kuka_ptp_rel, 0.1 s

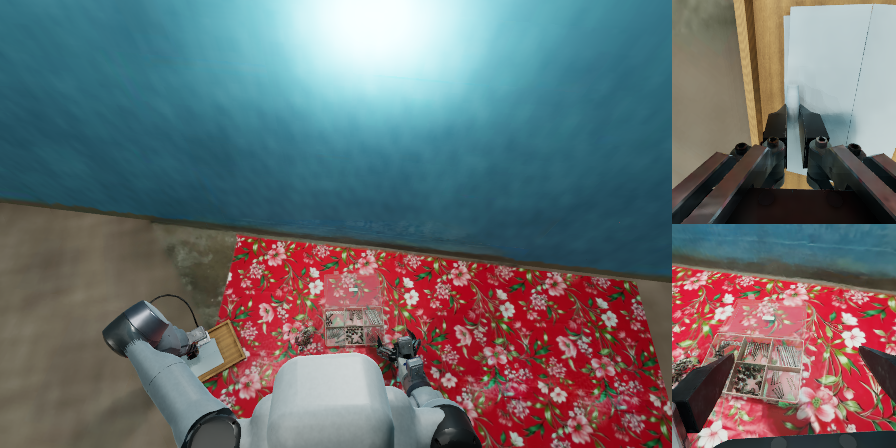R joints -113 72 28 124 13 -15 2, 310 -207 253, 81 14 -57, 16 -99 -1, 101. L joints 165 46 -39 -69 -72 -3 1, 339 525 39, 15 8 -99, -88 -44 -17, 9. Camera 12 -6 1563, 48 -2 -87, -5 -100 0

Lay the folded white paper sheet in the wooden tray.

L: PTP_REL {A1 0.50, A2 0.94, A3 0.86, A4 0.78, A5 -1.49, A6 -0.92, A7 0.07}
L: GRIP(0.0)
